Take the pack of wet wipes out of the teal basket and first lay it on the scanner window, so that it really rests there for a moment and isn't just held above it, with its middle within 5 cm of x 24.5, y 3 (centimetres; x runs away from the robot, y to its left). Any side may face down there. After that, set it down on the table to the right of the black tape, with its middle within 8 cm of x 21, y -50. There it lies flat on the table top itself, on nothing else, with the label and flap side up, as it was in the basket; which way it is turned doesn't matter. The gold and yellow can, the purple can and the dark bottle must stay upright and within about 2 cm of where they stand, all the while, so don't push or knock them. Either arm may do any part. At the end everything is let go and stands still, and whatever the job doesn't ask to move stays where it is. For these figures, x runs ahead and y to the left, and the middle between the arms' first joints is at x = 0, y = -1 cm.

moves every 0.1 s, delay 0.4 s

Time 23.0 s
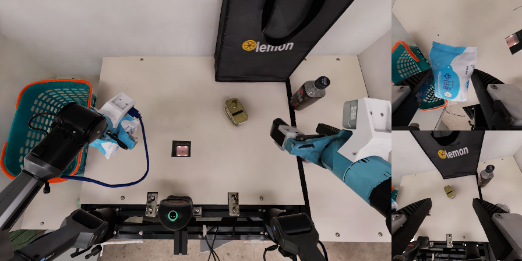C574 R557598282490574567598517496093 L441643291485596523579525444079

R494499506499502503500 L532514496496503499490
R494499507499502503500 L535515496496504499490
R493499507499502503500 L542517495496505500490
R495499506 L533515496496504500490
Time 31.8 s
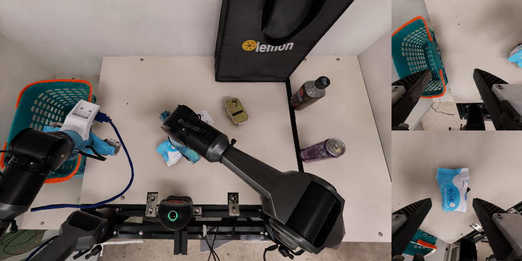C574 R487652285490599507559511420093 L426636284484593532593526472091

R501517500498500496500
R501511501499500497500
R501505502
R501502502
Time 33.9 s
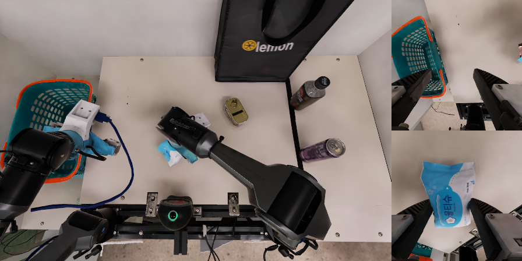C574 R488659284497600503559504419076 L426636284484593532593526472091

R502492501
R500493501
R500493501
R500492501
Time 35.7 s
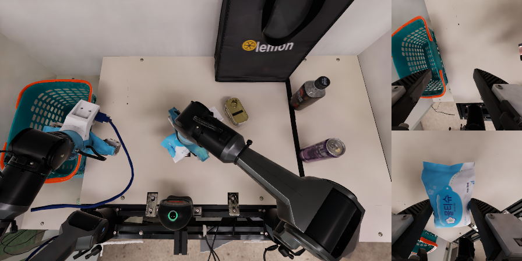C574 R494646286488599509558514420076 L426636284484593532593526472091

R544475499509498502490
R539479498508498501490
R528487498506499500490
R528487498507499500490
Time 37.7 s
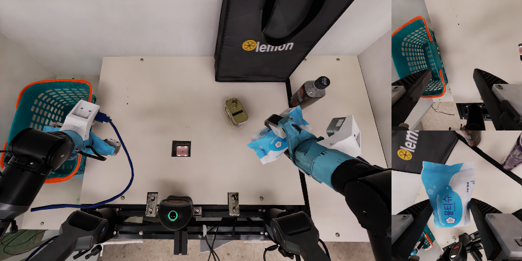C574 R553614280488584553562548438076 L426636284484593532593526472091

R540486498506502485490
R541487499503502485490
R542487499502502485490
R543485500501502485490
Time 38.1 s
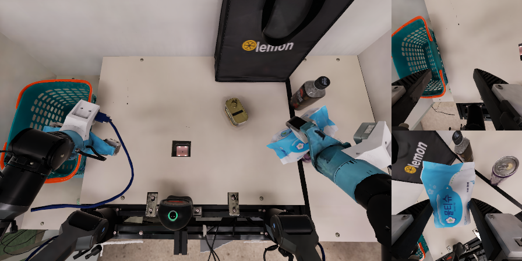C574 R566610279499580560565546440076 L426636284484593532593526472091

R543485500499501485490
R544486500497501485490
R545489500495502486490
R546492500493502488490
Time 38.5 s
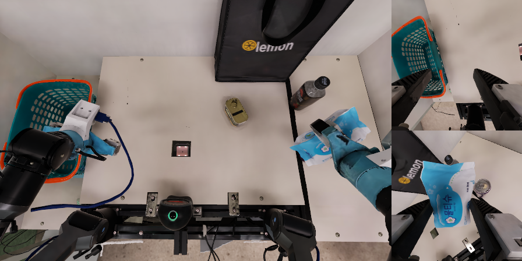C574 R580607277514577562570537439076 L426636284484593532593526472091

R547493500492502489490
R548494500491502489490
R534495501494501492490
R535497500494502493490
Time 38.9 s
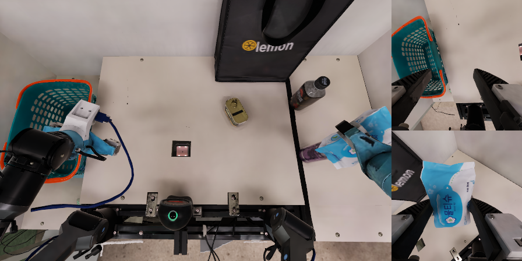C574 R594604275528576559573524436076 L426636284484593532593526472091

R541498500492502494490
R547496500491502493490
R550501499490502494490
R549506498490502496490
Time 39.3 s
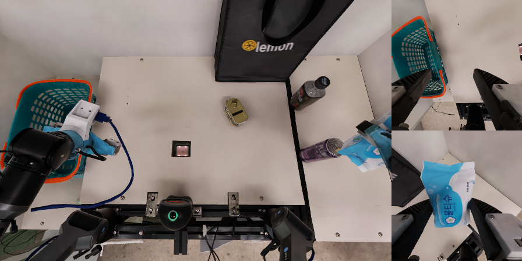C574 R606604274535578551573511433076 L426636284484593532593526472091

R541506498492502497490
R538513499492502500490
R537520499491501502490
R529517500493501501490
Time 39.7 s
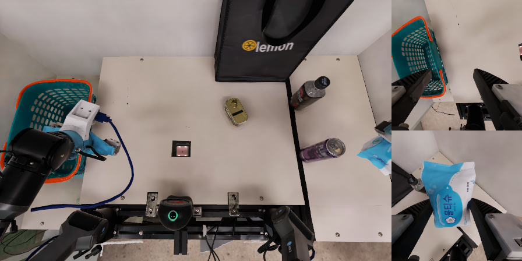C574 R619605273539582542572501431076 L426636284484593532593526472091

R522524501492501504490
R518529501492501506490
R516529501493501506490
R512534501492500507490
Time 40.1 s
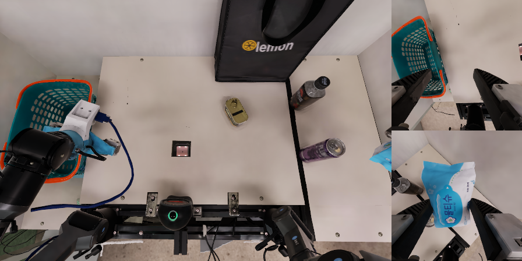C574 R629611272538587533571496430076 L426636284484593532593526472091

R508539500491500509490
R505543500491500510490
R503546500491500512490
R501546501491500512490
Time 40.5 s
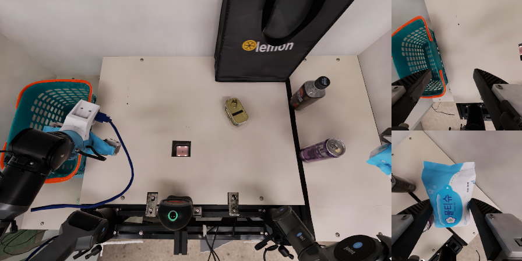C574 R633620272531592526571495430076 L426636284484593532593526472091

R500547501490500512490
R500535501493500508490
R500535501493500508490
R500538501493500509490
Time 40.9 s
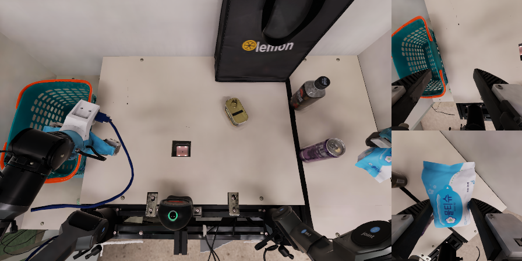C574 R633633272519597517572498430076 L426636284484593532593526472091

R499542501492500510490
R499545500492500509490
R498545500493500508490
R499538500495500506490
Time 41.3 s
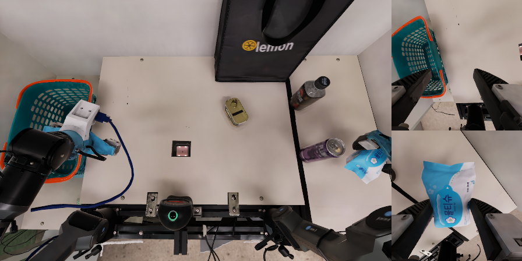C574 R632645271508599509572500431076 L426636284484593532593526472091

R500531500496500503490
R500521500
R500515500
R500510500
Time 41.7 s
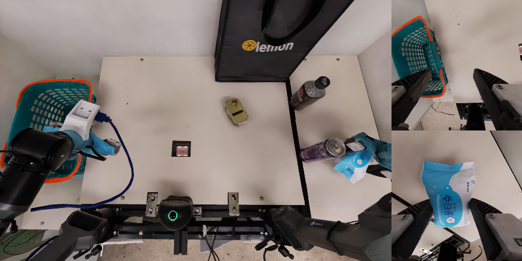C574 R632657271499600502572502431076 L426636284484593532593526472091

R500508499
R500506499498500501518
R499506499498500501518
R499506499498500501514
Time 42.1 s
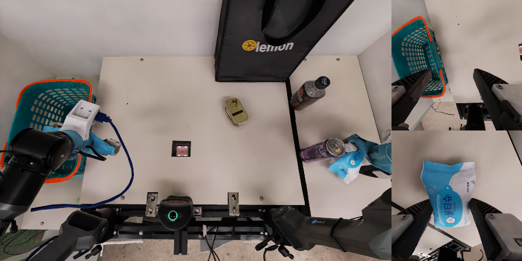C574 R632664271497600500572502431076 L426636284484593532593526472091

R499506499
R499505499
R499504499
hold
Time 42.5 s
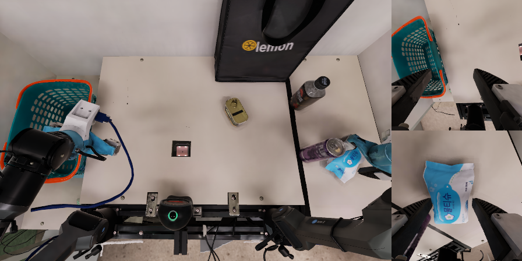C574 R632664271497600500572502431090 L426636284484593532593526472091

R500497500
R500493500
R500482500501500499500
R501471501503500497500
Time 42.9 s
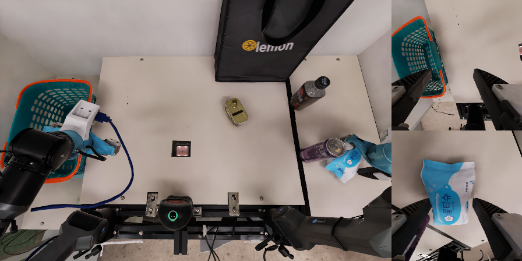C574 R632665271497600499572502431092 L426636284484593532593526472091

R502457501505500494500
R503447501507500491500
R503447501508500489500
R503451500508500489500
R502463499507500492500
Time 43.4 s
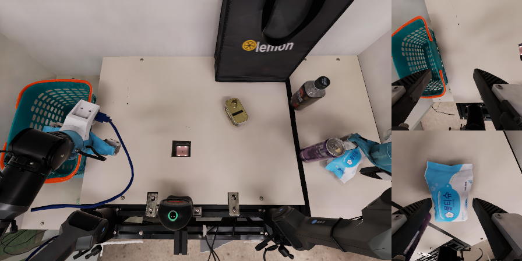C574 R632661271498600500572501431092 L426636284484593532593526472091

R502473499505500494500
R502483499503500496500
R501489499502500498500
R500492499
